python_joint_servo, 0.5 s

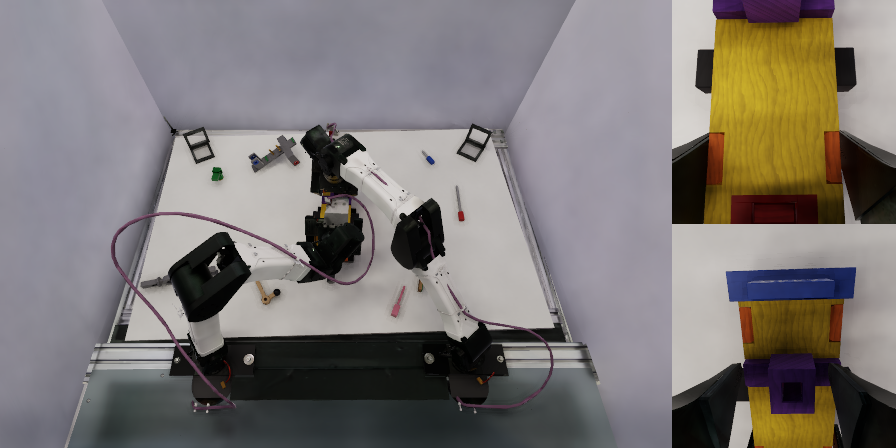R joints 40 141 142 -70 19 40, 431 6 109, 47 -3 -88, -8 -100 -1, 72. L joints -57 104 55 6 -43 -33, 319 7 63, 87 -7 -49, -8 -100 1, 93. Camera -184 -1 961, 51 1 -86, 0 -100 -1
right.servo_j([0.696, 2.465, 2.474, -1.217, 0.328, 0.705])
right.gripper.move(0.072)
left.servo_j([-0.997, 1.809, 0.961, 0.105, -0.754, -0.575])
left.gripper.move(0.093)

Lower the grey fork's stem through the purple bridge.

right.servo_j([0.696, 2.465, 2.474, -1.217, 0.327, 0.699])
right.gripper.move(0.073)
left.servo_j([-1.016, 1.709, 1.024, -0.090, -0.768, -0.597])
left.gripper.move(0.094)
